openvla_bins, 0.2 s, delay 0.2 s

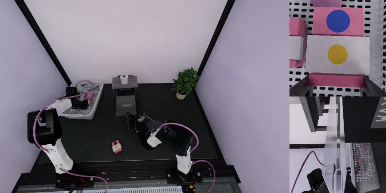R -113 113 821, -54 -65 54, -3 65 76, 8. L -463 71 951, -4 17 98, 100 2 4, 46. Camera 847, 2 -65 -76

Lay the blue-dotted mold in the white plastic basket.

128 128 128 128 128 128 0 128 130 131 128 128 128 97
